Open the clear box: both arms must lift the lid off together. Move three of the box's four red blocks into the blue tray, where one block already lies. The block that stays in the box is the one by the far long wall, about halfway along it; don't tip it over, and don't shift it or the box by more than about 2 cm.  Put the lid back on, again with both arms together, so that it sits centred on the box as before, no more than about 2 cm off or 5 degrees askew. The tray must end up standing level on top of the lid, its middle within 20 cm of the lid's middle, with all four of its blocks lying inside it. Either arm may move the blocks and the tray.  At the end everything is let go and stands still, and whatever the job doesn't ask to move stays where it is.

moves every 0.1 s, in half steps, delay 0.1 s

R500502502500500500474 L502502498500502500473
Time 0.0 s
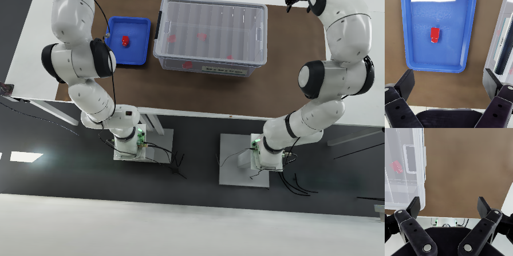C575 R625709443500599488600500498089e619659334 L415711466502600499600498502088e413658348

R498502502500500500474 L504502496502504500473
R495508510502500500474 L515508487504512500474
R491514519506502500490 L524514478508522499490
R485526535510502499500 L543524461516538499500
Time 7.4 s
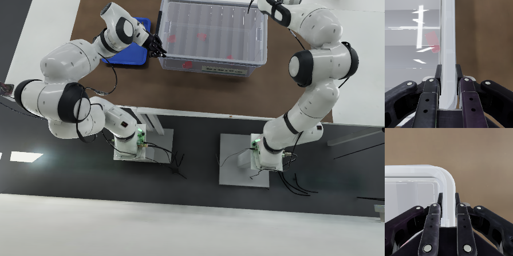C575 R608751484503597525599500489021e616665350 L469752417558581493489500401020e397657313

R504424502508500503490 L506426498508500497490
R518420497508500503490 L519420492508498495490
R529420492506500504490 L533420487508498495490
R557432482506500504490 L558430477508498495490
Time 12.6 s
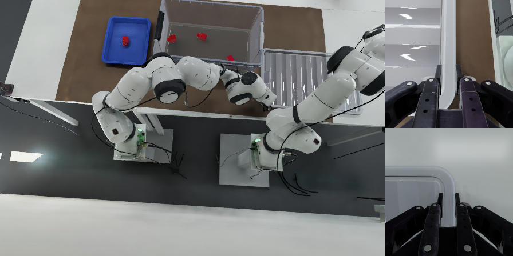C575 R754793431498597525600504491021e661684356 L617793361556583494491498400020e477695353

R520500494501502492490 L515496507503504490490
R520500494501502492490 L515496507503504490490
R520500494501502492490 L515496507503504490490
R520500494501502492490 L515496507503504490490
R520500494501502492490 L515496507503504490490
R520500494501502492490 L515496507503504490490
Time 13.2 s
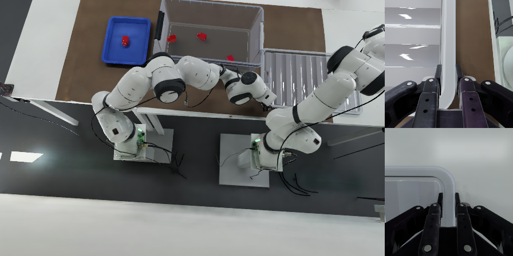C575 R754793431499597525600503491021e661684356 L618793361557582493492498400020e477695354

R518500495501502492490 L512496505503504492490
R514500495502502494490 L510494503504504494490
R508502497 L506494500
R506502498 L506494498
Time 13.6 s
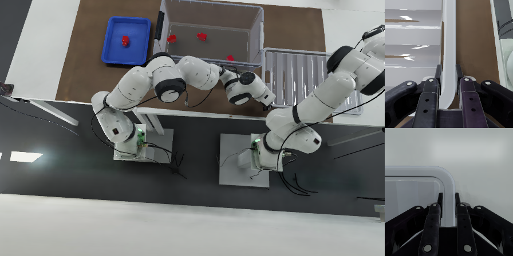C575 R756793431502597525600501490021e661684356 L619793362559580494491499400020e477696354

R506502498 L506494498
R506502498 L504494498
R506502498 L504494498
R504502498 L504494498
R504502498 L504494498
L504494496
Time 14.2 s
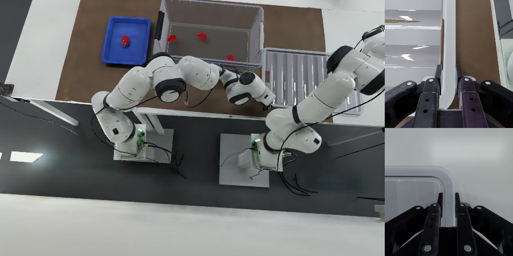C575 R756793431502597525600500490021e660684356 L619793362559580494490499400020e477696355

L504494496
L504494496500502500535
L504494496500500500535
L504494496500500500535
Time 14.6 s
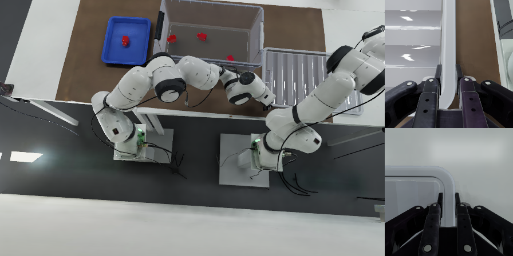C575 R757793431502597526599500490021e660684356 L619793363560580494490500400024e477696355

L502498496500500500526
L498500496500500502513
L496498496
L494482496
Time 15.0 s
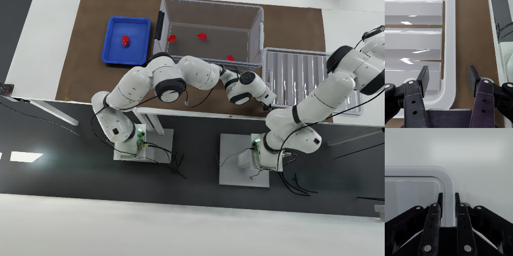C575 R757793431503597526599500490021e660684356 L620791362561579494490500400055e477696354

L494464496
L484434501500506506500
L470408506501510510500
L449382518501518518519
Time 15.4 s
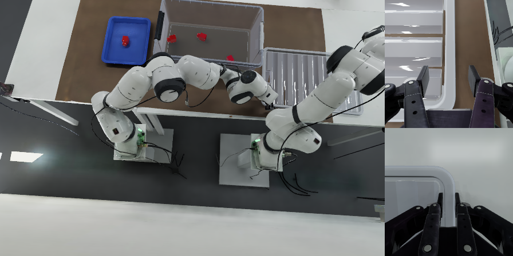C575 R757793431503597526599500490021e660684356 L622785362562578493488500401055e475693355

L430364530504524524519
L409360539506534532518
L393362546509542535506
L380376552511552539500
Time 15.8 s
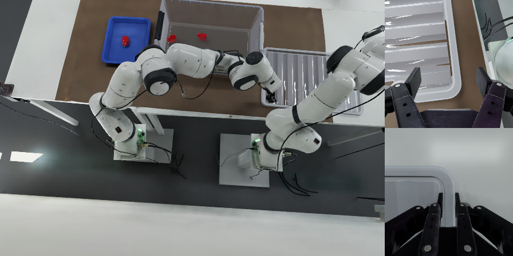C575 R757793431503597526599500490021e660684356 L614763369552584486473501404074e467685358

L374388556513558541500
L368410562517562541500
L367426567521566540500
L363452571527568540500
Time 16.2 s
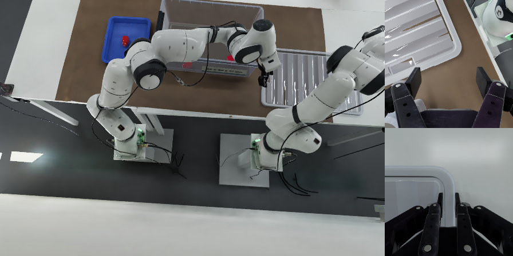C575 R757793431503597526599500490021e660684356 L598748379533592481447501415074e460680360

L362470577533570540500
L369488570535564535500
L375498566535558531500
L392504551530546528500
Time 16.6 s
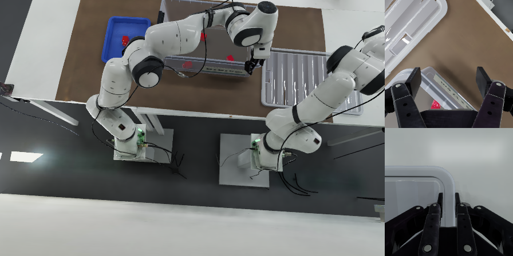C575 R757793431503597526599500490021e660684356 L582743391513598487420502439074e459680361

L401506540528536524500
L418506525522522520500
L429506514517514517500
L440504507513506515500
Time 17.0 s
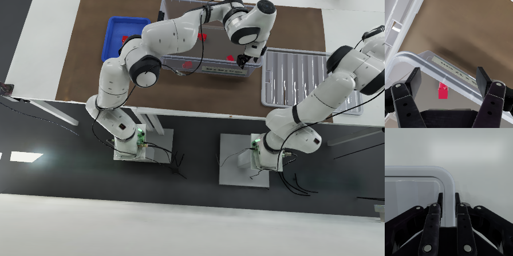C575 R757793431503597526599500490021e660684356 L574744397505600495410503457074e456678361

L448502504511502513500
L454500504509500511500
L458500503509500511500
L458500505509498511500
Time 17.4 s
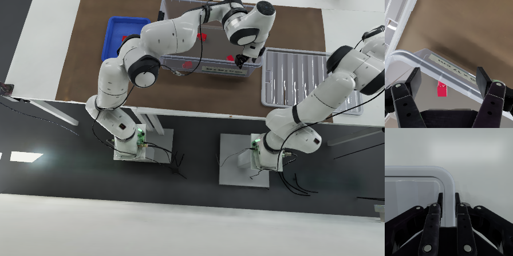C575 R757793431503597526599500490021e660684356 L573744397504600496409502458074e455677360

L458500503509498511500
L458500503509498511500
L458500503509498511500
L458500503509498511500
L458500503509498511500
L462498501507498510500
L472496500505498508500
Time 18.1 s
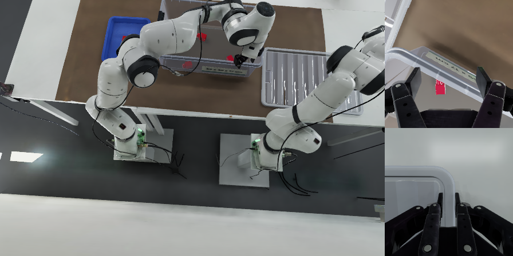C575 R757793431503597526599500490021e660684356 L570744397501600498409500459074e455676360

L482498501504496504500
L490500503
L494504502
L496504504
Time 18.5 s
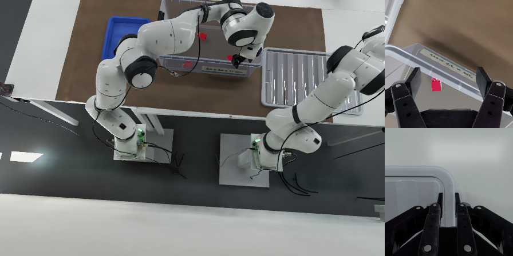C575 R757793431503597526599500490021e660684356 L568744397500600499409500459074e453674359

L498502504
L500502504
hold
hold
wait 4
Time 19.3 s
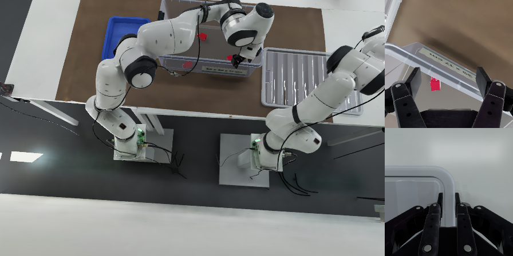C575 R757793431503597526599500490021e660684356 L567744398500600499409499458074e453674359

hold
hold
hold
hold
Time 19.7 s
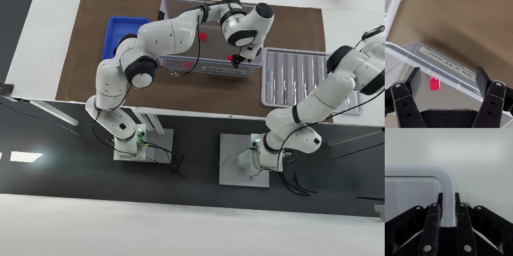C575 R757793431503597526599500490021e660684356 L567744398499600500410499457074e453674359

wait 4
L500498502
L500498504
L499494516
L498492526
